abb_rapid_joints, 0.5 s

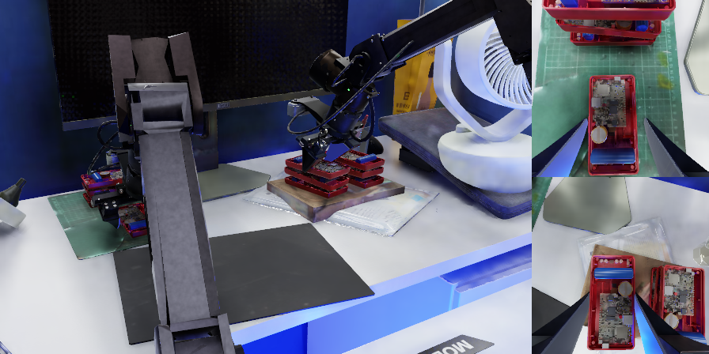R joints 17 116 89 -33 1 4, 482 -161 83, 47 12 -88, 23 -97 -1, 60. L joints -15 136 107 -29 -7 -12, 562 174 16, 51 -2 -86, -2 -100 1, 79. Camera -327 438 427, 81 -48 -35, -51 -86 -1
T_ROB_R: MoveAbsJ [17.3,116.4,89.4,-32.8,0.5,3.5], vmax, fine, tool0;
T_ROB_R: g_MoveTo 59.8;
T_ROB_L: MoveAbsJ [-14.9,136.2,107.1,-29.5,-6.6,-11.9], vmax, fine, tool0;
T_ROB_L: g_MoveTo 79.4;

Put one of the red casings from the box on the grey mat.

T_ROB_R: MoveAbsJ [29.0,114.5,91.5,-38.0,8.2,16.1], vmax, fine, tool0;
T_ROB_R: g_MoveTo 47.4;
T_ROB_L: MoveAbsJ [-14.1,124.5,99.6,-33.6,-5.7,-11.4], vmax, fine, tool0;
T_ROB_L: g_MoveTo 79.5;
